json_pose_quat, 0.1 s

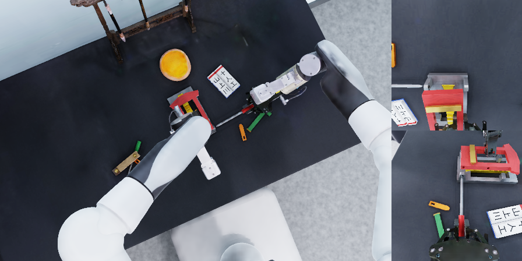R 480 -164 40, -12 70 -70, 99 17 0, 12. L 511 34 59, 27 -3 -96, -17 98 -8, 12. Camera 332 64 1274, 11 -4 -99, -34 -94 0
{"right": {"position": [0.480, -0.164, 0.040], "rotation": [0.296, -0.594, -0.705, -0.249], "gripper": 0.012}, "left": {"position": [0.511, 0.034, 0.059], "rotation": [0.133, -0.089, 0.987, -0.026], "gripper": 0.012}}

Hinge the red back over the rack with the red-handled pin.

{"right": {"position": [0.482, -0.165, 0.042], "rotation": [0.294, -0.594, -0.706, -0.250], "gripper": 0.000}, "left": {"gripper": 0.000}}
